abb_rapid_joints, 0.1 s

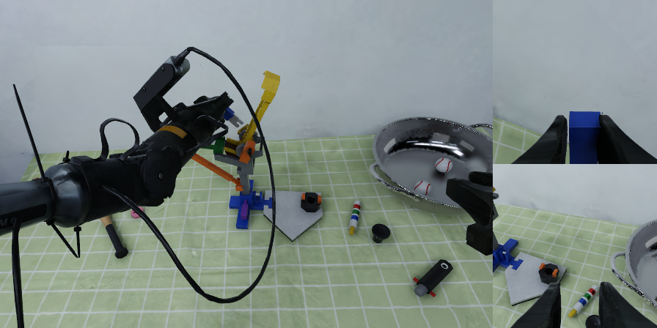R joints 24 35 -31 -16 26 17, 234 -218 277, 87 27 -42, 30 -96 0, 20. L joints -29 95 -56 -26 -26 -23, 458 89 251, 93 -30 -21, -10 -75 65, 17. Camera 13 14 547, 71 4 -70, 0 -100 -7
T_ROB_R: MoveAbsJ [24.3,35.1,-31.4,-15.6,25.7,16.9], vmax, fine, tool0;
T_ROB_R: g_MoveTo 20.1;
T_ROB_L: MoveAbsJ [-28.9,94.9,-56.1,-25.5,-26.1,-22.5], vmax, fine, tool0;
T_ROB_L: g_MoveTo 17.1;

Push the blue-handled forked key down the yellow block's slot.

T_ROB_R: g_MoveTo 20.5;
T_ROB_L: MoveAbsJ [-29.2,95.0,-55.2,-25.2,-26.7,-23.0], vmax, fine, tool0;
T_ROB_L: g_MoveTo 0.0;
